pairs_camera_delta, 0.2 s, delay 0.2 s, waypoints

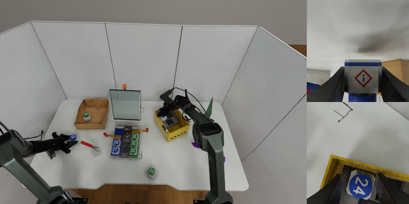R 59 60 1031, -38 28 88, 74 -48 47, 42. L -475 226 963, 49 1 87, -73 -54 42, 40. Camera 923, 2 -65 -76

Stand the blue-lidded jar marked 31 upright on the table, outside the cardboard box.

R: position x=-17 y=+22 z=-73 rotation rx=+1.7 ry=+7.3 rz=+9.1 grip=-1 | L: position x=+3 y=+4 z=+2 rotation rx=-0.4 ry=+0.7 rz=-0.2 grip=-40
